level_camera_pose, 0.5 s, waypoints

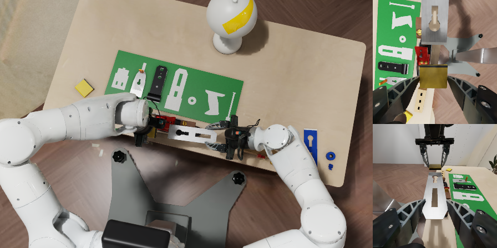R 66 1247 218, -85 51 13, 14 -1 99, 50. L -142 1246 247, 9 100 0, -11 1 -99, 58. Camera 1413, -1 98 21, 100 1 0
R516812305415551513514499599050 L464812312509600500489501401058

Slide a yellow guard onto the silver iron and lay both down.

R516812305415551513514499599038 L470811311510599500487502401046
